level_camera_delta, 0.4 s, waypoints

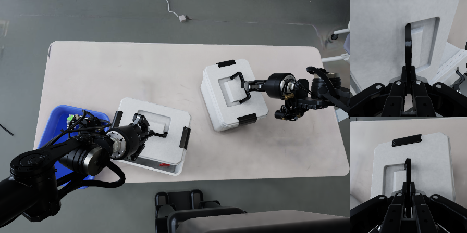R 298 681 333, -39 83 41, 92 31 26, 8. L -24 652 151, 44 82 37, 20 -49 85, 7. Camera 865, 8 95 30, 100 -8 0

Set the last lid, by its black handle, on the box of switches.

R500500500500501499492 L503504471500502500493
